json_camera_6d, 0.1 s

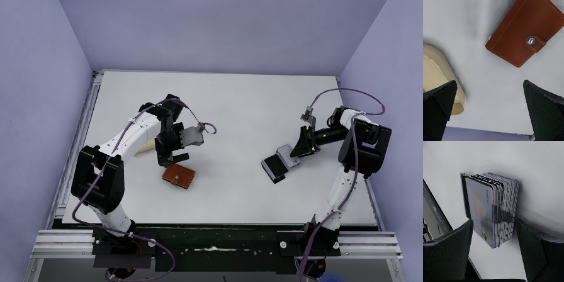R 326 49 1058, -83 26 50, 54 11 83, 54. L -158 46 967, 15 45 88, 19 86 -48, 86. Camera 957, 4 -51 -86
{"right": {"position": [0.326, 0.049, 1.058], "rotation": [-0.159, -0.959, 0.234, 0.541, 0.114, 0.833], "gripper": 0.054}, "left": {"position": [-0.158, 0.046, 0.967], "rotation": [0.969, -0.245, -0.045, 0.195, 0.858, -0.476], "gripper": 0.086}}

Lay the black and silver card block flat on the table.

{"right": {"position": [0.347, 0.029, 1.036], "rotation": [-0.188, -0.962, 0.200, 0.626, 0.039, 0.778], "gripper": 0.054}, "left": {"position": [-0.126, 0.079, 0.958], "rotation": [0.952, 0.138, -0.272, -0.263, 0.823, -0.503], "gripper": 0.086}}
